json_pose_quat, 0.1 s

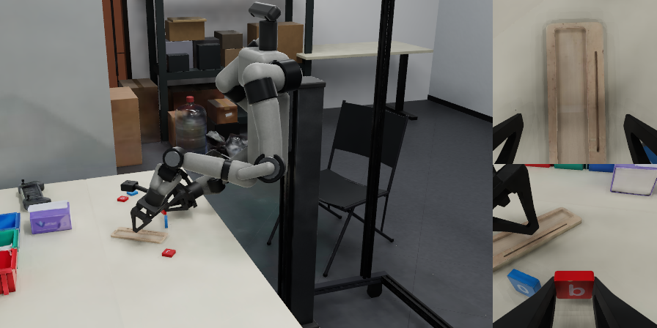R 383 -28 46, 93 20 -31, 21 -98 0, 30. L 479 76 51, 36 -27 -89, -61 -79 -1, 87. Base. Camera 730 1684 830, -33 -88 -34, -94 35 0
{"right": {"position": [0.383, -0.028, 0.046], "rotation": [0.061, -0.804, -0.084, -0.586], "gripper": 0.030}, "left": {"position": [0.479, 0.076, 0.051], "rotation": [0.072, 0.921, -0.312, 0.222], "gripper": 0.087}, "base": [0.000, 0.000, 0.000]}

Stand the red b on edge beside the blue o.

{"right": {"position": [0.386, -0.028, 0.044], "rotation": [0.060, -0.801, -0.091, -0.588], "gripper": 0.000}, "left": {"position": [0.481, 0.077, 0.046], "rotation": [0.070, 0.922, -0.311, 0.221], "gripper": 0.088}}
